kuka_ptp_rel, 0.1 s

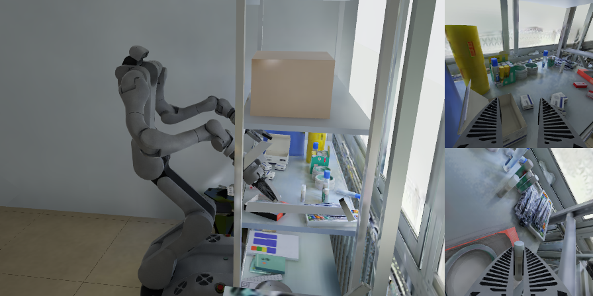R joints -64 -51 -32 -113 4 -74 8, 400 -389 63, 69 -26 -67, 41 -62 66, 16. L joints 90 24 -6 -121 -11 45 -35, 359 163 137, 76 -51 -41, -56 -83 0, 78. Base. Camera 308 -1878 828, -9 94 -34, 100 9 0

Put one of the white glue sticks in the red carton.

R: PTP_REL {A1 -0.23, A2 0.21, A3 -0.05, A4 0.45, A5 -0.08, A6 0.47, A7 -0.25}
R: GRIP(0.0)
L: GRIP(79.8)
